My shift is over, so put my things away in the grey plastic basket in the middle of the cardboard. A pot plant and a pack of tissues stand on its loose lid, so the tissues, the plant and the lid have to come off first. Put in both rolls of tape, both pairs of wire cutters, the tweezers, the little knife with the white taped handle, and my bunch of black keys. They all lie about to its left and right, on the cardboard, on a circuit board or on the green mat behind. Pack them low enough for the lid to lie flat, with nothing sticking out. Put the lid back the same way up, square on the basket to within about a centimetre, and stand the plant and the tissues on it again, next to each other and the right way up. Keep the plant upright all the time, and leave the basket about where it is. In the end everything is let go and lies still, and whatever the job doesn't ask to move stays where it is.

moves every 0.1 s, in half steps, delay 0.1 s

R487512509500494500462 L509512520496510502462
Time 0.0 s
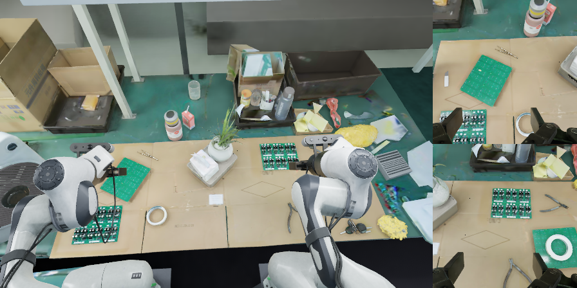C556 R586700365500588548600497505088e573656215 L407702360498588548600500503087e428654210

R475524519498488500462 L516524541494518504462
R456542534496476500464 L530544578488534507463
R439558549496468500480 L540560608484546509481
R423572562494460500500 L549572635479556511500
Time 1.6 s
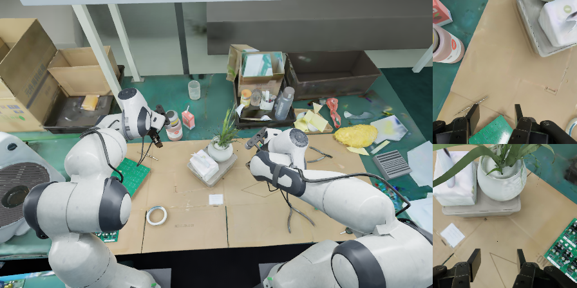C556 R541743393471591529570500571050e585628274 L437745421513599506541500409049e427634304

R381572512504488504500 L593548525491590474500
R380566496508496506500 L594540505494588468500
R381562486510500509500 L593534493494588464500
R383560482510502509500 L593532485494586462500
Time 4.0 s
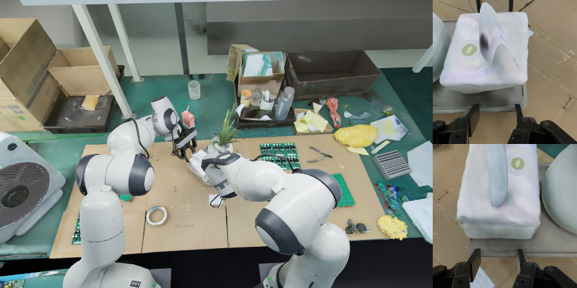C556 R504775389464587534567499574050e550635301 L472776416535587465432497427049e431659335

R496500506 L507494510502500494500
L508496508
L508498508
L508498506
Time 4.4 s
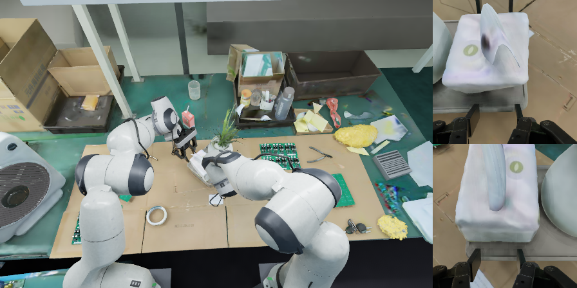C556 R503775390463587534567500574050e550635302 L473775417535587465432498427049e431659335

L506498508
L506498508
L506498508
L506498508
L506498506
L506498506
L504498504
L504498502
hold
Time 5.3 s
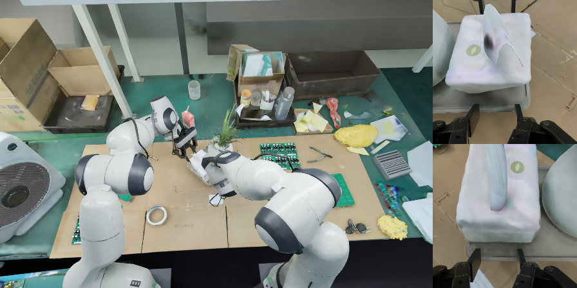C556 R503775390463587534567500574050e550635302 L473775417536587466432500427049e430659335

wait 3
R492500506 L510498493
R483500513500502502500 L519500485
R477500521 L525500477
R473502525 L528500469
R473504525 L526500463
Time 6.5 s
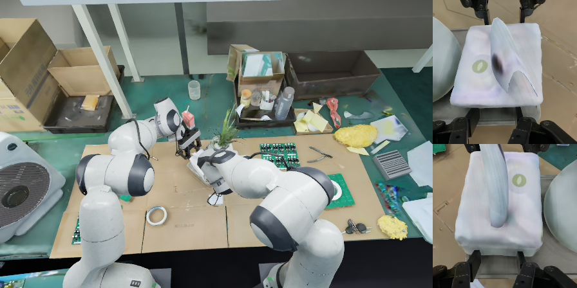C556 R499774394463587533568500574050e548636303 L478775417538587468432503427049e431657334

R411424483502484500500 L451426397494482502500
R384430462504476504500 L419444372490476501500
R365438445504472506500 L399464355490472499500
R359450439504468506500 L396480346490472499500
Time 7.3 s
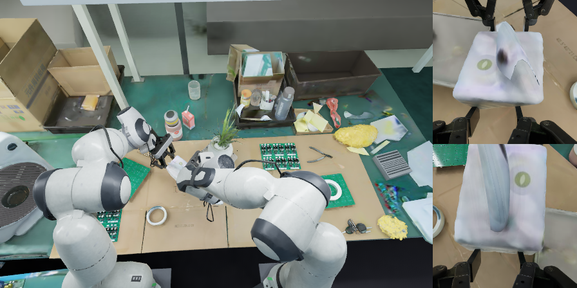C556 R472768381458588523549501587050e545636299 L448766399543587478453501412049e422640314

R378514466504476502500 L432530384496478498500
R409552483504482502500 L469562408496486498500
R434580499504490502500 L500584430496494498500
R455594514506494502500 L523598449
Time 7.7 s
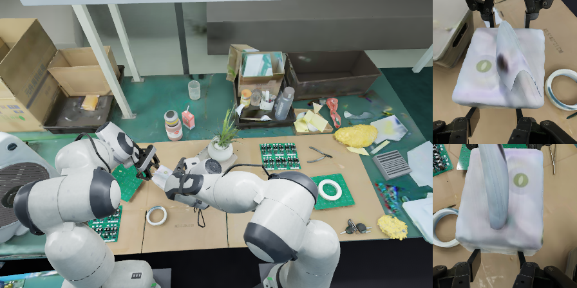C556 R459773373455587517539502592050e540639300 L433772388545588483464501407049e418636308

R465600524506498502500 L532606462494502496500
R471584525506498502500 L532600470494504496500
R471566525508500502500 L528588471494504496500
R473540525508500502500 L525564475494506496500
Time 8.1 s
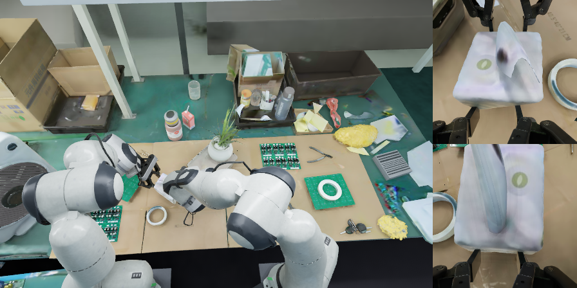C556 R459790372455588515537503593050e532647308 L432787386545588485465502406049e418640315

R475518523508500502500 L521546479494506496500
R477506521508500502500 L519534483494504496500
R481502519508500504500 L519528483496504496500
R485500517508500502500 L519520483496504494500
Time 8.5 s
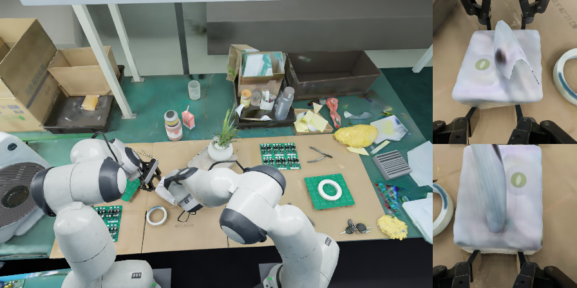C556 R459797372454588516537503593050e528652311 L431795386545588484465501406049e417644321

R489498515506500500500 L517512483496504494500e488506505
R508498506 L501504488496504496500
R526496499 L484500493496504496500
R540496494 L470500498496506498500
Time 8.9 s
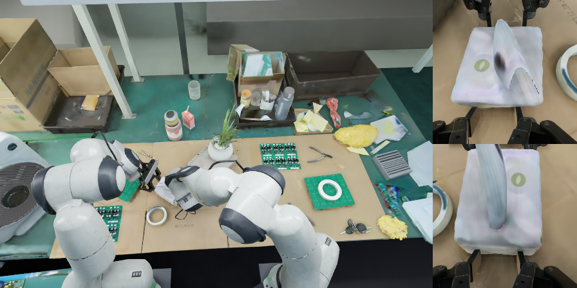C556 R459797372453587517538502593050e528652312 L431797386546587484465502406049e415646322

R551496489 L458498504496506498500
R549468487 L464480500494506500500
R541440486 L468462492494506502500
R535394486 L475432487494506502500e490468457
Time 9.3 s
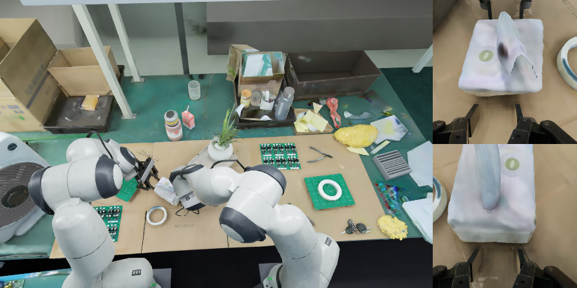C556 R463798373454587519538500592050e529651312 L427796389548586485466503406049e413647323

R533358484 L477406481494506504500e497456440
R541336480 L475378479494504504500
R549328477 L475362475494502504500
R575338482500496500520 L485358477494500506500
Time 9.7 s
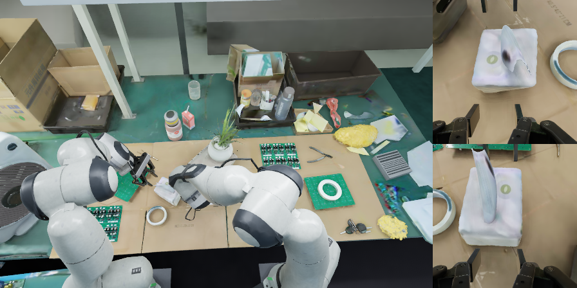C556 R465782375454587518537500593050e538643306 L424785391549586484464503407049e412643318

R595352489500492500520 L493362482494500506500
R628382505498488500519 L524384495494496508520
R653408522496486500506 L550404511494492508520
R666436535496484500500 L581442526492488508519
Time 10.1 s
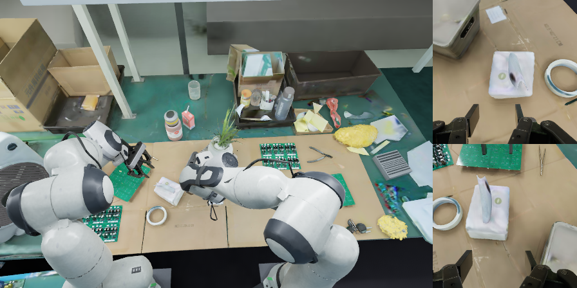C556 R475762378453586518533499594070e554632297 L425766393550586486466504406057e414637308

R666452543496482500500 L604472537492486506505
R655462556498478498500 L618494546492484504500
R645466566500476498500 L621506556496482504500
R626468583500476498500 L619516564496480502500
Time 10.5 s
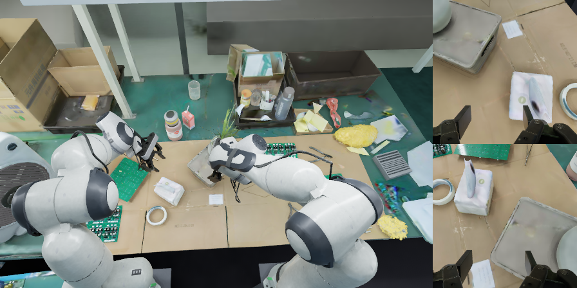C556 R500755389451586513526500597070e566629294 L441760399549586487472502404069e418636307

R613466600500476498500 L619518568496480502500
R600470617500476496500 L618520570496480502500
R591480633498476494500 L618518572496480502500
R581504636498478492500 L620516574496480500500
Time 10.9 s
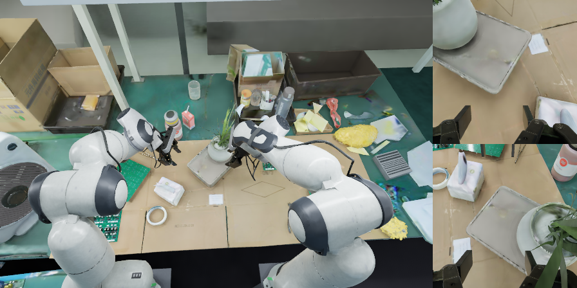C556 R519747403447585509515499599070e569630299 L460762409549587491481501402069e422639313

R573524634496478492500 L620516574496478500500
R551562605497482490500 L616516574498478500500
R532590578495486490500 L614516572498480500500
R508610544496490492500 L597526559498484500500
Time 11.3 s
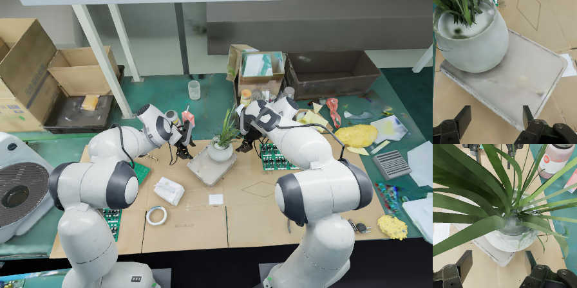C556 R530749421448585505506499600070e566636313 L478764420550586496490501401069e427644321

R489614521496494496500 L578538548498486500500
R481602511 L546546530498490502500
R485588509 L525548519498492502500
R489562509 L511538511
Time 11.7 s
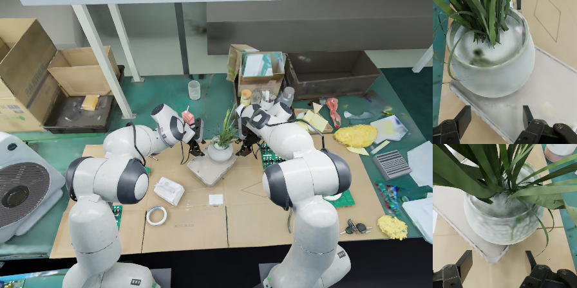C556 R529767424449586500503501600070e561644324 L489769426551586498495501400069e431650327

R493542510 L506528506
R495528510 L506522502
R496522508 L508520500
R498514508 L508514500
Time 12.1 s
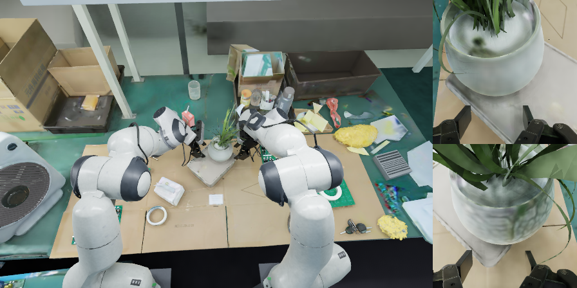C556 R528774425449586500502501600070e560647329 L490774427550586499497500400069e431653330

R498508506 L508508500
R500502508 L508502500
R500500508 L508500500
R500500506 L508500500
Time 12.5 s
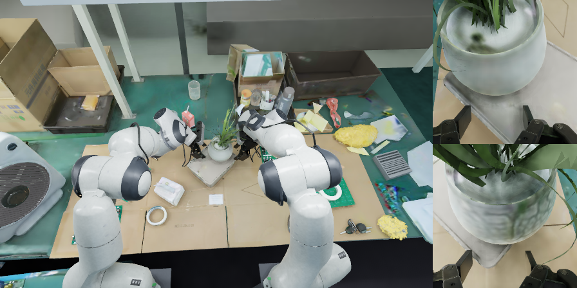C556 R528776425449586500503501600070e559648329 L490776427550586499497500400069e431653330

R498500506 L506500498
R498500504
R498500504
R500500504 L496502500
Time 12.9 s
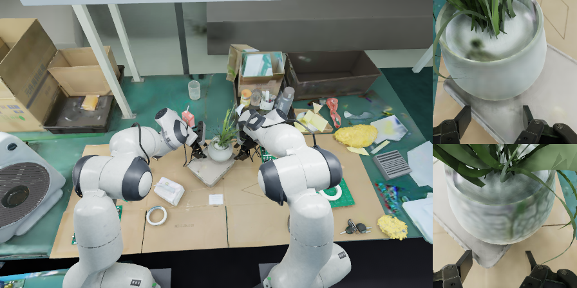C556 R528776425449586500502501600070e559648329 L491776427550586499497501400069e432653330

R500500506 L494502500
R500500506 L496502500
R498500504 L496502500
L496502500
L496502500
L496502500
R488502503 L508504500
R476504503 L520504499
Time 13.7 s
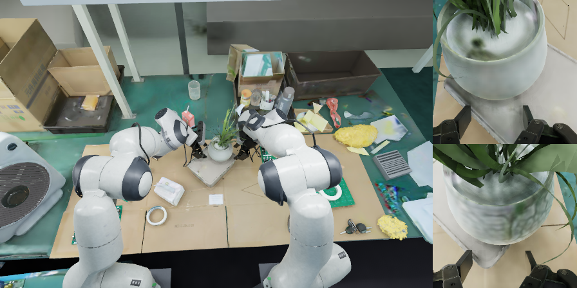C556 R528776425449586501503501600070e559648329 L491776427550586499497500400069e432653330

R466504502 L532506500
R462506504 L536506500
R462506504 L538506502
R462508506 L536506502
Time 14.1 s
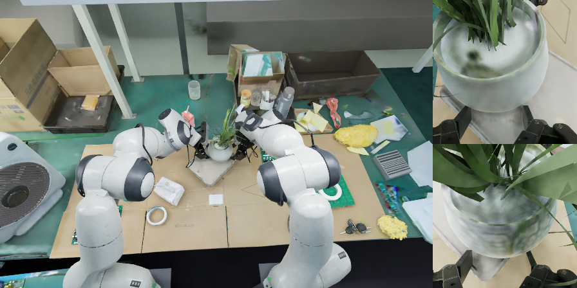C556 R524776426449586501502499600070e559648329 L495776426550587499498500400069e434654330

R468480498 L526478499
R468452490 L522452493
R468438456 L522436459
R464424424 L522424427
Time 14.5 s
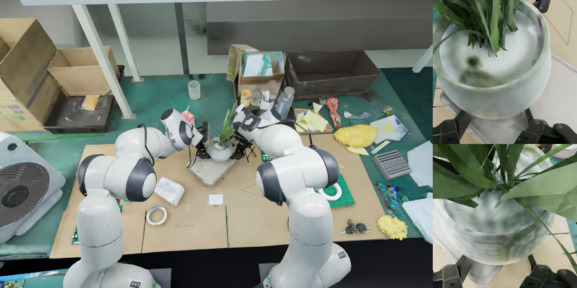C556 R523776427450586502503499600070e558648329 L496776427550587500499501400070e434654330

R462430386 L520430387
R459442356 L519442359
R460454340 L520454341
R461462334 L519464337
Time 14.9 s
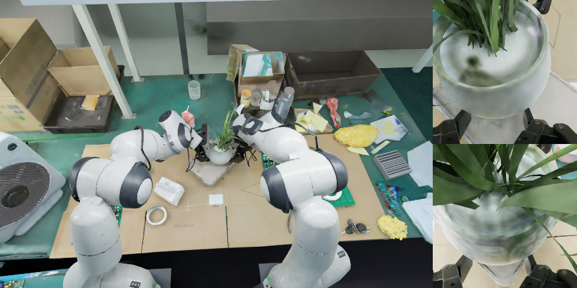C556 R522772417450587503503499600070e560642322 L495771417549587499499500400070e434647323

R459464336 L516468339
R456462340 L514468343502506498500
R454460341 L514466345502506498500
R452460343500500506500 L512464348502506496500
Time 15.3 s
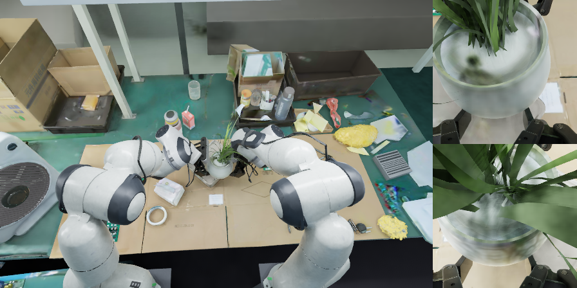C556 R522772397453588501503500600070e563635310 L495771397549587499500498400070e434639311

R452460345500500506500 L512464348504506496500
R452460347502500508500 L512464350504506498500
R452462347502500508500 L514466351504506498500
R454464349502500508500 L514468353504506498500
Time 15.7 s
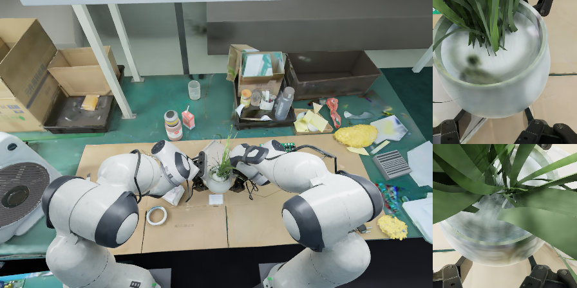C556 R520772378453588501504501600070e567630298 L493771378549587498500498400070e433633299

R455486369502498508500 L517492371504506498500
R458508390502498508500 L518516391504506498500
R460534424502498508500 L520542427504506498500
R462552454500498508500 L522562455504508496500
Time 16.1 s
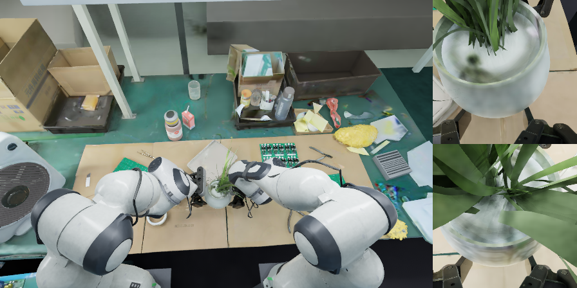C556 R519775361453588502504500600070e569628290 L492774362549587499500499400070e434630290

R463568476500498506500 L525576479502508496500
R464580490 L526588491500508496500
R470582498 L526586499500506498500
R474576505 L528578505500506496500
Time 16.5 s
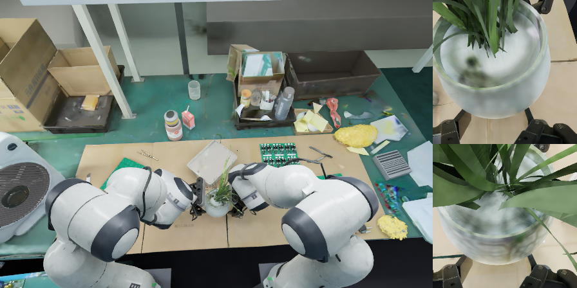C556 R518785356451587503505500600070e564631297 L491785357549587500500500400070e436633297

R476560507 L528558507500506496500
R478542507 L526538507502506494500
R478528505 L524524507502506494500
R478518505502498506500 L520516507504506494500
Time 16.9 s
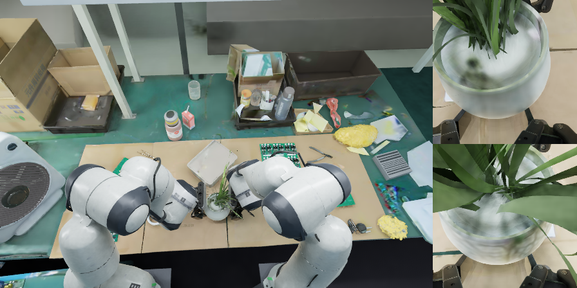C556 R518797356452588502504500600070e556636308 L491797357548588498500498400070e438639310

R478504503502498506500 L518504507504506494500
R482498503500498506500 L516498505504506494500
R502496500500498506500 L496496504502504494500
R520496501500498506500 L478496505502504494500
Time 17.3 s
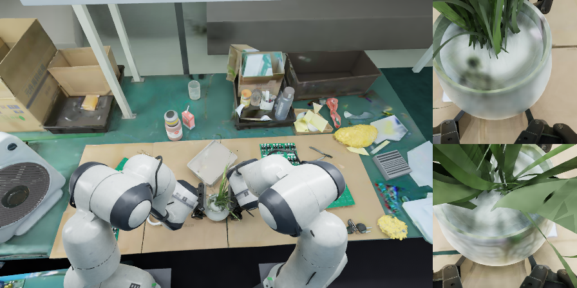C556 R518799357452588502504500600070e554637310 L492799357548588499499499400070e439640312

R536496500 L462496504502504494500
R552496497 L450496501502506494500
R547472488 L458474496500506494500
R535446478 L470452490500506496500
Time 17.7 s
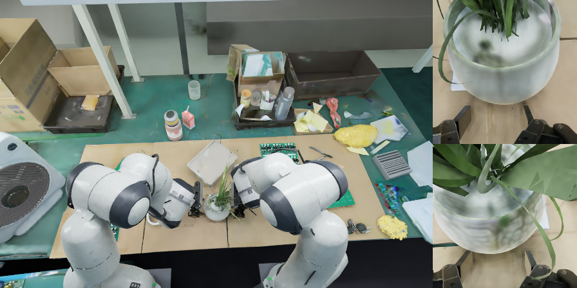C556 R522799359451587503505499600070e556637311 L487799360549587500500500400070e437640312

R521404477491504510500 L481416489500508496500
R511366479485514519500 L483382487500508498500
R506362492474532537465 L478360495500510500500
R506376504465548548465 L470352500502512502500
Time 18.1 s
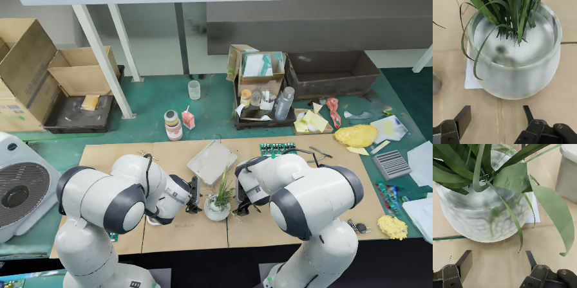C556 R525790361448586501508504600069e562633306 L486791363550587500500500400070e435636307

R507410514459556556467 L463368526502518506490
R507444520453558558483 L459390550503524510490
R503472526449558557500 L460432582503532514491
R494488540447558557500 L468466610503538516500
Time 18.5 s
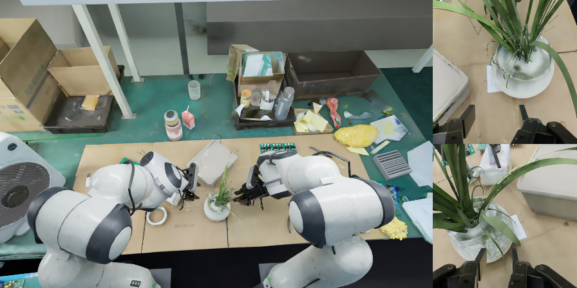C556 R525775365427568505531527591035e571631300 L483772371547588499492503400060e431631293

R490502548447558555500 L475494629501542518500
R489510554447558555500 L483514641499544518500
R491514554445558555500 L484528649499544518500
R493512554445556557500 L484532653499544518500
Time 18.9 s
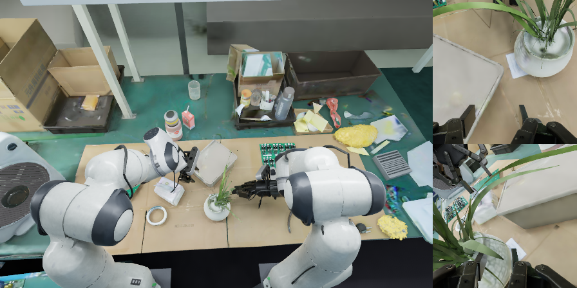C556 R524773373413546518544558569035e571635311 L479767390538592494472506404060e430634301

R493508554447556559500 L484530653499542518500
R493504552447558559500 L482524653501544520500
R491504550447558559500 L482520653501544520500
R490502548449556559500 L482518653503546520500
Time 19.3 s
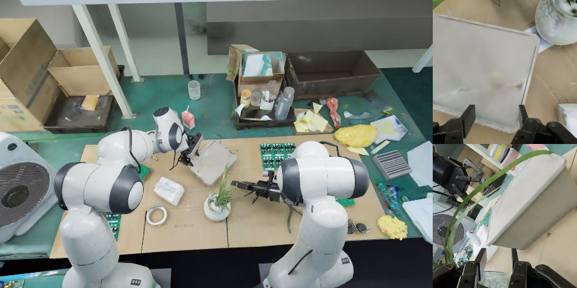C556 R524774384411525538540584537035e571643325 L477770413529595490454505412060e430644320

R488498545449556561500 L487522637501542520500
R488498543449556561500 L488530622501538518500
R478508539459542550500 L496540574499528514500
R468516532470530538500 L502548534499520510500
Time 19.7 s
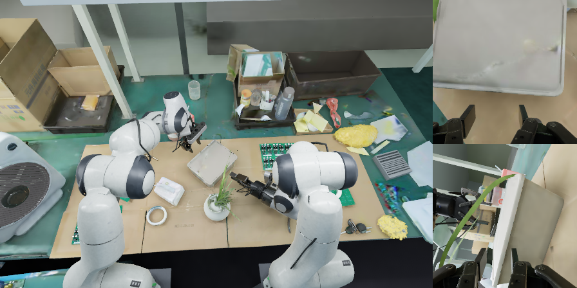C556 R522774394421512560520598506035e570649332 L477772432521597488439503421060e433657333

R469518522481516523500 L500542504500514508500
R471518519487506515500 L494530492500510508500
R477514515491502510500 L490518491502508508500
R479514511494500508500 L488514493502508508500
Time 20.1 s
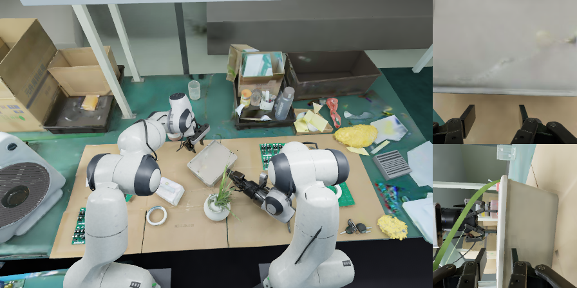C556 R518777399426509567509600497035e568653336 L480779434519597486436502423060e435664338

R484510503494498506500 L484512495502508508500
R486508495494498506500 L482510495502508508500
R490506491494498504500 L480508497502506508500
R493504490494498504500 L480506499502506508500
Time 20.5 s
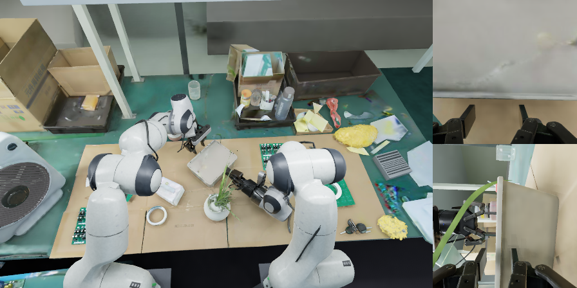C556 R517778401426508567508600497035e567655338 L481780433519597485435501424060e436664338

R493502488494498504500 L478504499504506508500
R493502488494498504500 L480504499504506508500
R493502488494498504500 L480504499502506508500
R493502488494498504500 L480504497502506508500
